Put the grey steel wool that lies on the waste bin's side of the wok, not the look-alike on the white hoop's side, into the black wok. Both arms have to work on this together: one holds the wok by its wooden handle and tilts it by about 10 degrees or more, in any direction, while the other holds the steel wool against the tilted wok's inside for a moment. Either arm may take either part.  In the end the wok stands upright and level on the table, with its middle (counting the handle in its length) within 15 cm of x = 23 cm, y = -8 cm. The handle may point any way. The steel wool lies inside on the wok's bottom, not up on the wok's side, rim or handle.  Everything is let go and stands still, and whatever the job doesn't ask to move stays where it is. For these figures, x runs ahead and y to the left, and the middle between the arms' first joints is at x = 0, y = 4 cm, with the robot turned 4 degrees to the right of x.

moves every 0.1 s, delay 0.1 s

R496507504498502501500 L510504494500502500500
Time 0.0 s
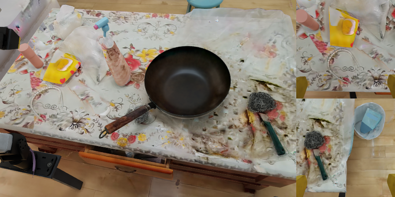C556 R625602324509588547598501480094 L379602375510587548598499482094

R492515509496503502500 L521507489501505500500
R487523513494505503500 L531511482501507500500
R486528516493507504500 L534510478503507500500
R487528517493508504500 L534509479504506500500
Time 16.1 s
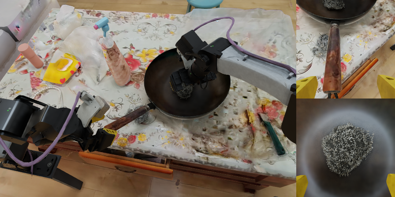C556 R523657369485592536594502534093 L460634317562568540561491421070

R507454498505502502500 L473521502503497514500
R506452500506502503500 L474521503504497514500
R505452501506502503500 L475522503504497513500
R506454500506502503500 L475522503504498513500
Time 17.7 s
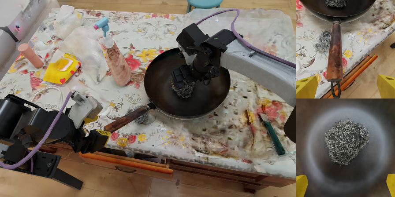C556 R524650366486593534594502534093 L456631315561569540562491422070

R505468503506501503500 L481526506504498513500
R505468503506501503500 L481526506504498513500
R505468503506502503500 L481526506504498513500
R505468504506502503500 L482525505503498512500
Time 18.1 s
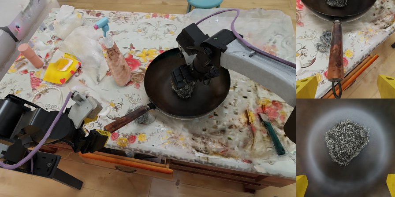C556 R524650366486593534594502534093 L455632315560569541562493422070

R505468504506502503500 L485523503502499510500
R505468504506502503500 L489517502502499508500
R505468504506502503500 L493512501501500505500
R505468503506502503500 L494510501501500504500
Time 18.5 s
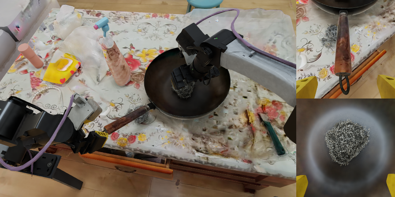C556 R524650366486593534594502534093 L453635316555572543563498423070

R505468504506502503500 L495510501501500504500
R505469504506501503500 L495510501501500504500
R504472504506501503500 L495510500501500504500
R505475503505501502500 L495510500501500504500
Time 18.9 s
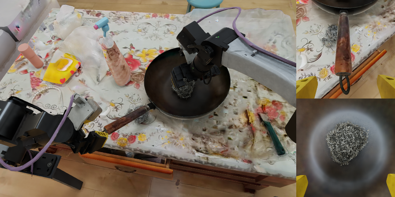C556 R524648366485592535594502534093 L453635316555572543563498423070

R505476503505501502500 L495510501501500504500
R505477503505501502500 L494510501501500504500
R505477503505501502500 L495510501501500504500
R505477503505501502500 L495510501501500504500
R505478503505501502500 L495510501501500504500
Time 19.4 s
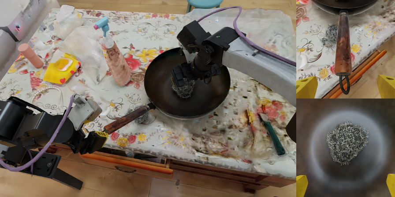C556 R524648366485592536594502534093 L453635316555572543563498423070

R505479503504502502500 L495510501501500504500
R504482503504502502500 L495510501501500504500
R504487503503501501500 L495509500500500504500
R504489503 L497506500
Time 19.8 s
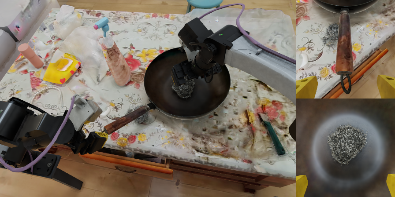C556 R524645367484591538594503534093 L452636316553573543564499423070

R504489503 L498503500
R504489503 L499502500
R504489503
R504489503
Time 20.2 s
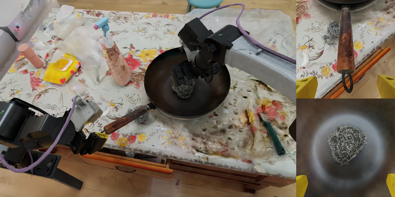C556 R524645367484591538594503533093 L451637316552573543564500423070

done
